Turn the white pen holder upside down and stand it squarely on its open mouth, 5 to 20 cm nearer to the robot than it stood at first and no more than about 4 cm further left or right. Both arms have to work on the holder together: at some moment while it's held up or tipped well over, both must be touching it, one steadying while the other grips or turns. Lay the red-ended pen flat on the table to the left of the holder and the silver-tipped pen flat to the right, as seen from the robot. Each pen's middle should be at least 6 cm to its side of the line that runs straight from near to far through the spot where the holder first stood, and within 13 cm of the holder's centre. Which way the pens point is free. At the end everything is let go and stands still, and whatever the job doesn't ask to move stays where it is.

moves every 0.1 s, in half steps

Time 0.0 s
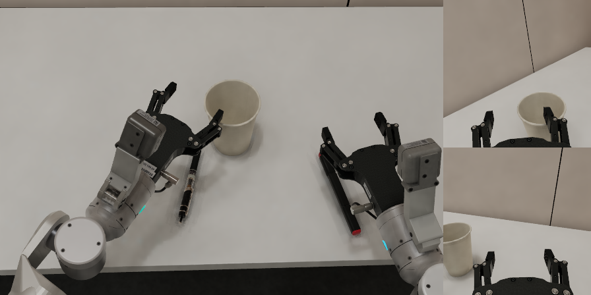C559 R546680369473506596596496527072e579675226 L492679380552503586584515449072e415674254

R500506496494500498466 L498500494494498500465
R499510492490500497466 L495502488488494503465
R501516484482500495476 L490500479478490506475
R502524478473500494493 L488500471470488506493
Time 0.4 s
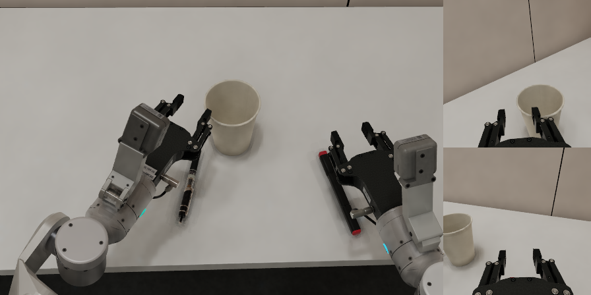C559 R545683367473517595596497528039e580675225 L490680377546516587587512452038e415675252

R502524474469500492500 L487494465470486504500
R502524474469500492500 L487494465468484504500
R502524474469498492500 L489500465466486506500
R502526476469498492500 L492500467468486506500
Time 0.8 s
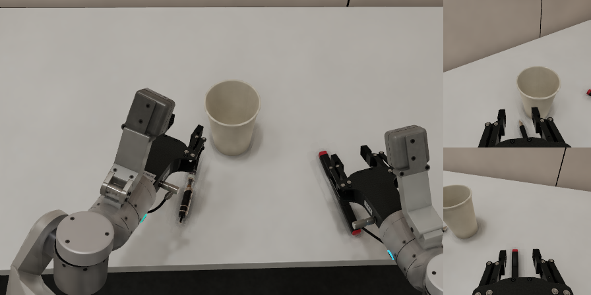C559 R546690361474540588596498529039e583674225 L487682370535539585591506459038e419676249

R502522478469500490500 L496518466468484504500
R502522476469500490500 L502532466468484504500
R498520476469498492500 L501548464468486504500
R499520480473500494500 L504546468472488504500
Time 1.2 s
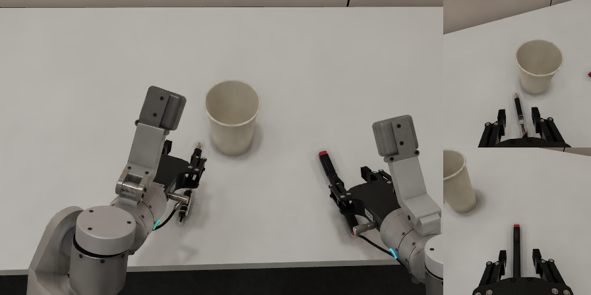C559 R546696356477559577596499530039e584674229 L486688364525557578595502468038e430678248

R499510488484500495500 L502536478480492503500
R495508490486498497500 L503530484482492501500e521500507
R497510490486500497500 L499532484482492503500e515500509
R497508492488500497500 L503524486486494505500
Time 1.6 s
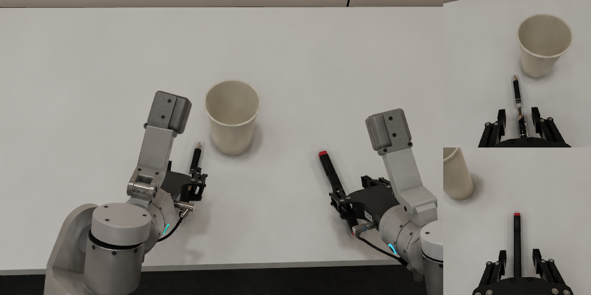C559 R547699353479570569596499530039e583674234 L486696360518569570597501474038e436679248

R497508492490500499500e511494517 L505520488488496501500
R498506494492500499500e515492515 L505516490490496501500e507500508
R504506498496500496500 L500512494494496500500e493500511
R500504498496498498500 L500508496496498502500
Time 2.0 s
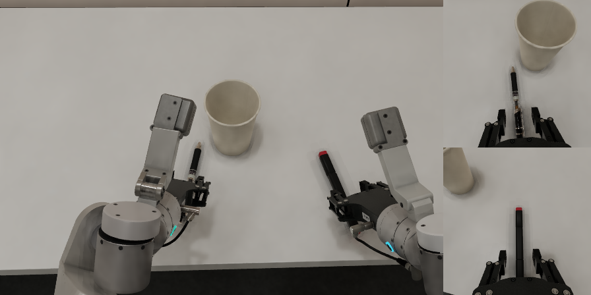C559 R546700352480573565596500530039e584674236 L486699358516573566597500477038e438679249

R502506496494498498500 L500512494494498502500
R500506494494500498500 L503514492492498501500
R498506494494500498500 L502514494492498501500e493498515
R496502496e523488512 L500506498e491498513
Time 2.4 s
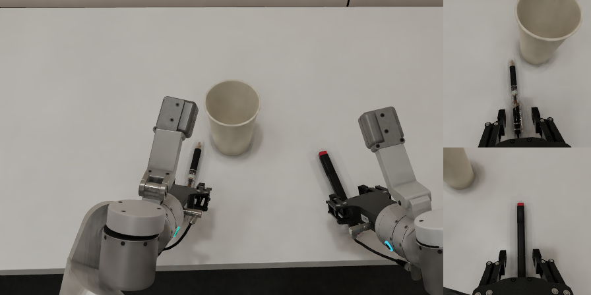C559 R546701351480576562595501530039e585673237 L487701356515576563598499478038e439679249

R504500502e517492509
hold
hold
hold
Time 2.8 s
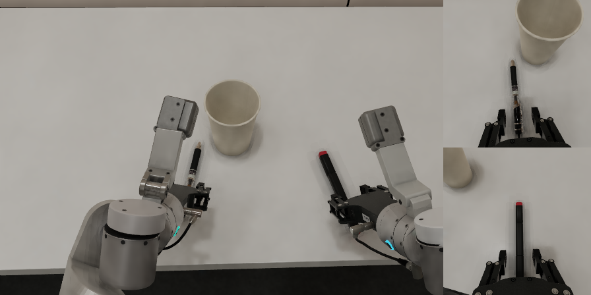C559 R546701351481576562595500530039e587672238 L486701356514576563598500478038e438679250

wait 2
R498508506 L501510508
R499518512500502500500 L501518514500498500500
R498530522 L504530524500496500500
R494538528498504500500 L506536532500496500500e473494538
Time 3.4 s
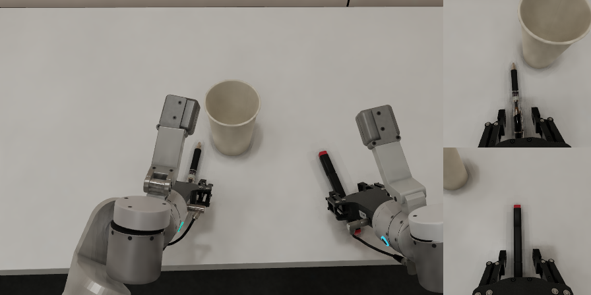C559 R546704354481576562596500529039e587672240 L487704359513576563598499480038e437678252

R494536525 L504536528e463492543
R491530521e514490521 L498530524
R495522514e521486517 L501522514
R503516510 L501516510
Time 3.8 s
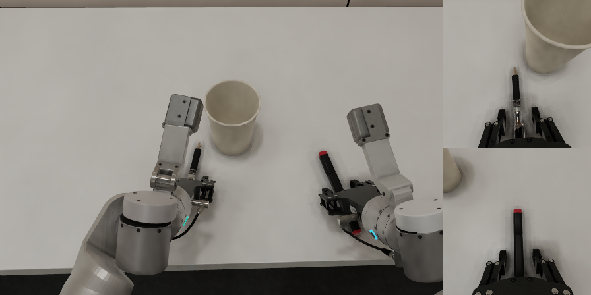C559 R545711358482577562596500528039e588671244 L488711364513576563598500481038e432677258

R500508504 L500508506e483494517
Le483494515
R500502498500500500462 L498500500500500502462
R500502498500500500462 L502500500500500500462
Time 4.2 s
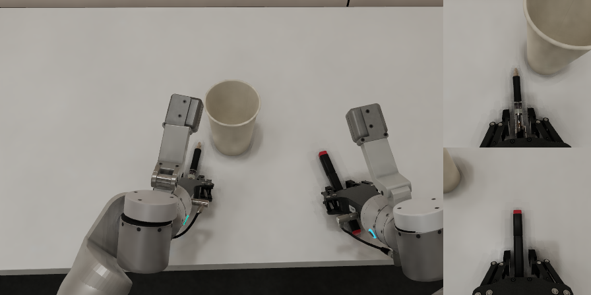C559 R545711359482577562596500528020e588671244 L487711365512576563598500481019e430676260

R502502498500500500474 L502500500500500500474
R500502498500500500488 L502500500500500500489
R500502498500500500488 L502500500500500500489
R500502498500500500488 L502500500500500500489
R500488498 L502486500
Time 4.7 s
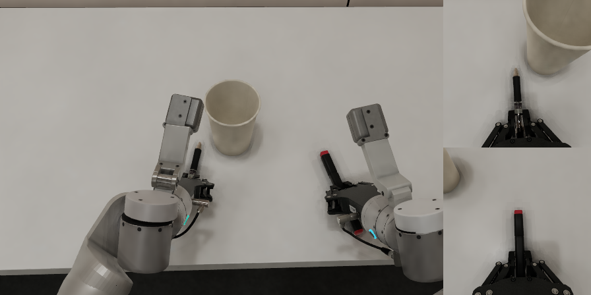C559 R545711359482576562596500528013e588671244 L487711364512577563598500481011e430676260

R500476498 L502474500
R500454502 L502454500
R498442504e511490517 L502442502e496494522
R498458504e513490515 L502458504e488492523
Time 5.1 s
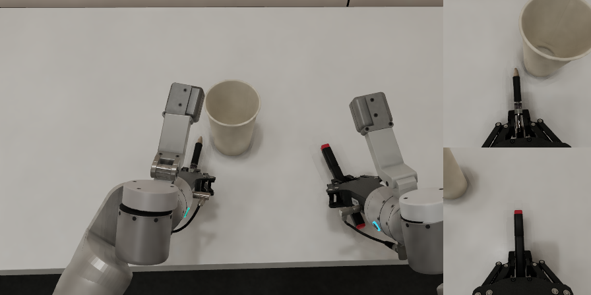C559 R545705358481577561596501528013e589670246 L488705364512577562598499481011e432676261

R504484504 L496480506
hold
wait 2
R481498493 L488496497
R463498487 L473496492500502500490
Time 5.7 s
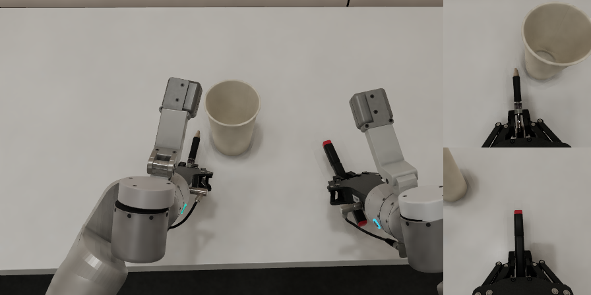C559 R544702358483577562596500527013e588671246 L487702364512576563598500481011e428675263

R436498478 L455496487500504500490e440490496
R428500475e472514502 L445494486500506500490e424484497
R420500474e474510504 L439492488
R453498485 L465494492
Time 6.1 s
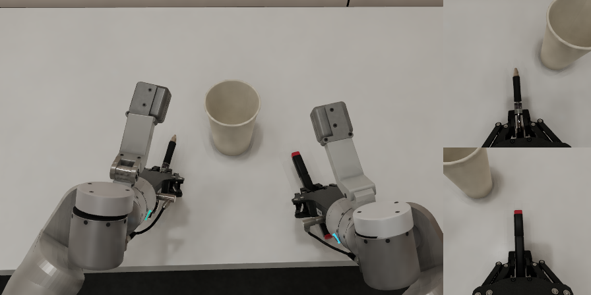C559 R532703354483577562596499527014e583673246 L478701362514576563598500478011e418674261

R447496490500496502490 L463496489500504500490e440478500
R439496490 L453494485498506500490e416466500
R419498486e465508517 L433490489500506504490
R449500492e493498519 L461490493
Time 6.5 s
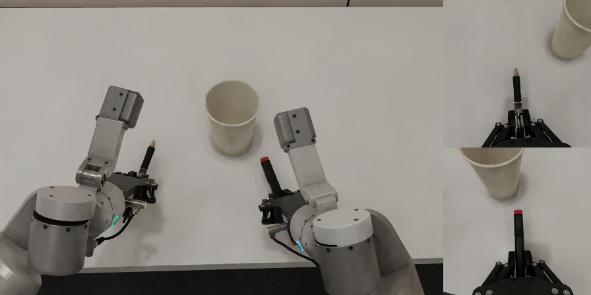C559 R519702351481577561596501529014e576675248 L468700359516577562597500474011e403667260

R452498497 L457494489502502500490
R440498500 L453494485500504498490e425452489
R417498496e460504527 L435492485500504502490e413438488
R448500496e490496527 L455494493
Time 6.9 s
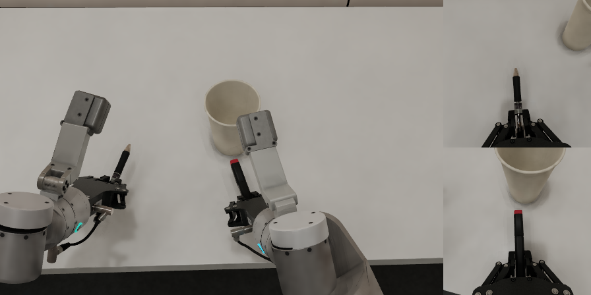C559 R508702351481577561596501529014e570676252 L459699357518577562596500472011e391659258

R450500504502498500490 L463496489500504502490
R438502508 L457494485500506500490
R420504508500496500490 L441492486e438436476
R450502506e487488537 L461494491e459454487
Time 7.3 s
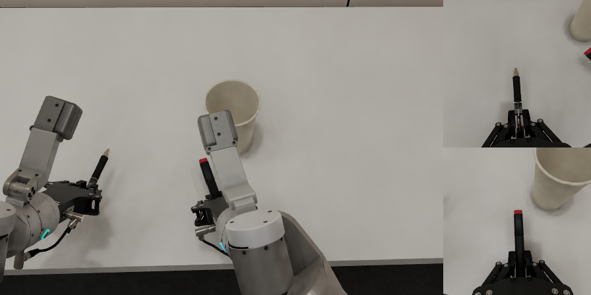C559 R496703352480577561595501530014e564675258 L450697354520577561595500469011e382651254

R453504511e493484545 L475498494500502502490
R449506520 L485498493
R437508514 L478496496500502500490
R451506512 L484496497
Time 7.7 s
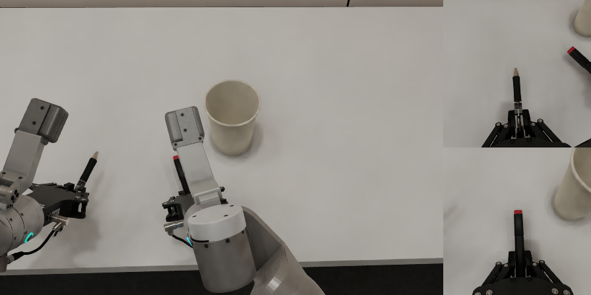C559 R486705355481577561595500530014e560673265 L447697353521577561595500468011e378647253

R465510509e490486531 L492498499
R470514508e500484532
R481514509
R482514505
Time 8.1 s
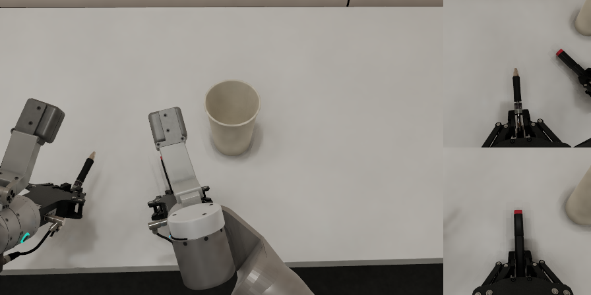C559 R481708356481577562595499530014e558671269 L446697353521577561595500468011e378646252

R480508501
R484506501
R490508503e505490516
R492510501e509490517
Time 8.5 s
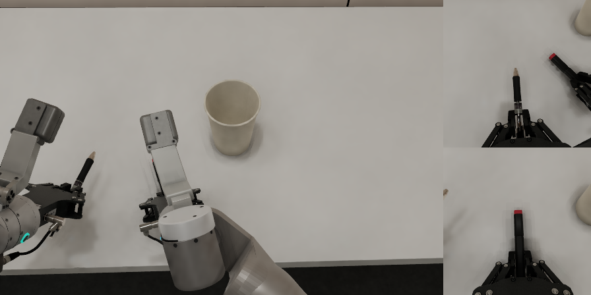C559 R478710356480577561595500530014e557670271 L446697353521577561595500468011e378646252

R498512504
R498510502
R498506500
hold
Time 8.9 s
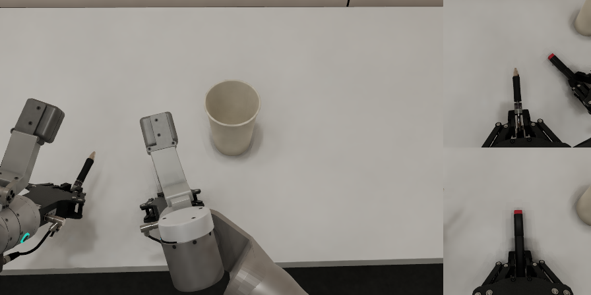C559 R478711357481576562595500530014e558669272 L446697353521577561595500468011e378646252

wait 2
R498502498500498500520
R498502498500498500520
R500500500500500500517
R502500500498500500505
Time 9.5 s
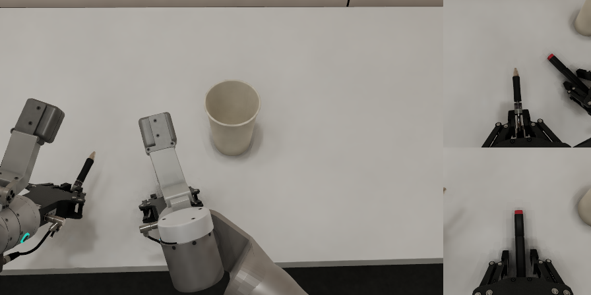C559 R478711357480576562595500531032e558669272 L446697353521577561595500468011e378646252

hold
hold
hold
R504486496
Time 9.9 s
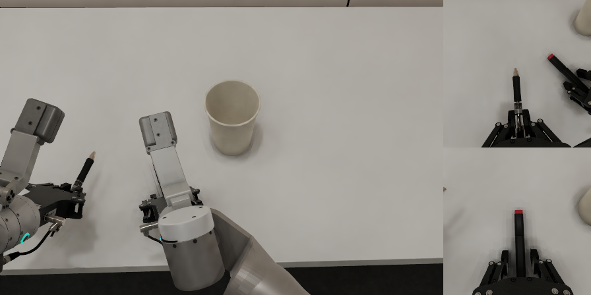C559 R478711357480577561595500531032e559669272 L446697353521577561595500468011e378646252

R506472494
R519454489504496502500
R535444483504490504500
R531460488504494502500
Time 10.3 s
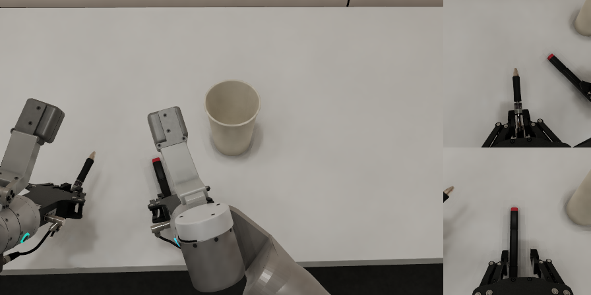C559 R483703354477576561594500535032e565669270 L446697353521577561595500468011e378646252

R539468489506488504500 L514502499
R553474480508480503500e598478493 L528502500500502500490
R565474483508482501500e608468492 L536502499
R557472484508480503540 L550504500
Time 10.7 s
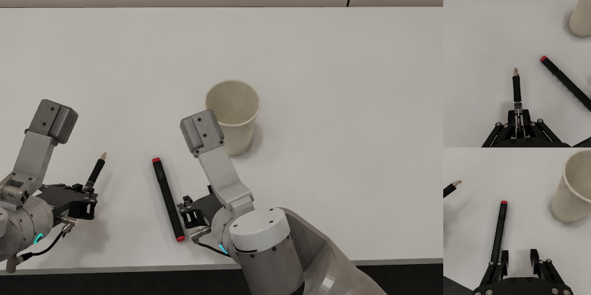C559 R491699351470573561590500544032e579666269 L450697353521577561594500467011e380649254

R559472484508480505540 L566506497500504500490
R567474485510482503528 L578506496e542538531
R541480491508490501510 L546504501
R542484495506492504500 L548504501500504500490
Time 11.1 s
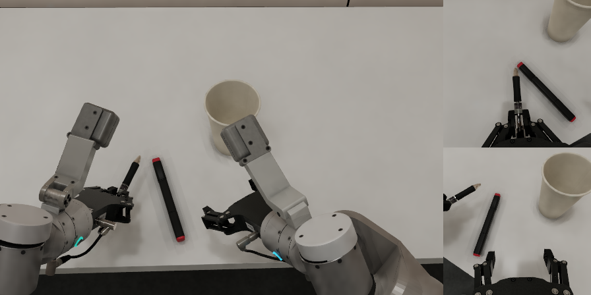C559 R503694348459569560583501556071e598657264 L463698352523577560594500465011e388657259

R548482493507490508500 L558506500
R572482495510490505500 L578508496500504500490
R546486497506494504500 L552506498e528514526
R546490495506494504500 L550506500e526508528
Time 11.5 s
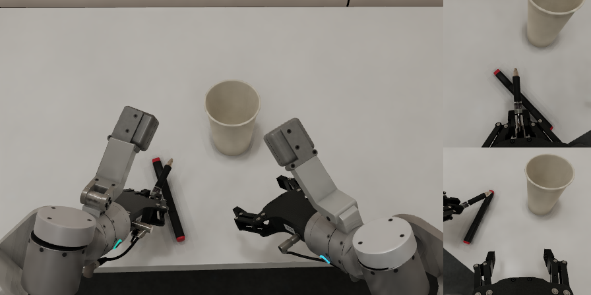C559 R513692347454565561580501560071e608650258 L475699351524577559593499463011e395661263

R550482492509490507500 L558506502502502502490
R572484495508492505500 L578506496500506500490
R546490497504496504500 L550504498
R546490497506494504500 L548504501
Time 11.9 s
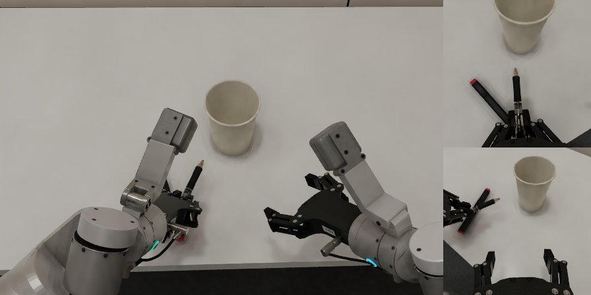C559 R523689345446559560576502565071e618640250 L487700351525577559592500462011e404665268

R554484494508490505500 L560508502500502502490
R574486497508492503500 L578508496e554514530
R546492499504496504500 L548506499500504500490e532504522
R548492497504496504500 L548506503
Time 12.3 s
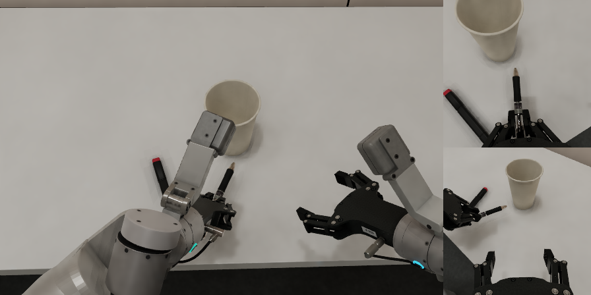C559 R533687345442555560573501569071e622632244 L498701350526577559592499460011e412668272

R554486494509492507500 L559508506500502502490
R574488497508492505500 L578508502500504500490
R548494497504496502500 L550506504
R548492499506496502500 L549508507500504502490
